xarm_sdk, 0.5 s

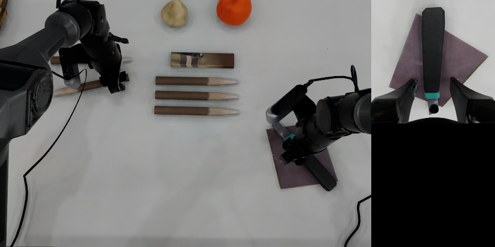R 302 -197 27, 10 8 -99, -63 78 -1, 52. L 460 197 16, 0 -10 -100, -96 -28 2, 44. Camera -12 14 861, 40 3 -92, 3 -100 -1
right.set_servo_cartesian([302.3, -196.7, 27.2, -179.7, 7.3, -141.2])
right.set_gripper_position(443)
left.set_servo_cartesian([459.8, 196.9, 15.6, 178.6, -5.5, -73.7])
left.set_gripper_position(375)

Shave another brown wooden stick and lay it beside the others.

right.set_servo_cartesian([298.8, -200.5, 17.2, -180.1, 6.8, -142.0])
right.set_gripper_position(454)
left.set_servo_cartesian([460.1, 195.6, 14.9, 178.7, -5.9, -73.8])
left.set_gripper_position(379)
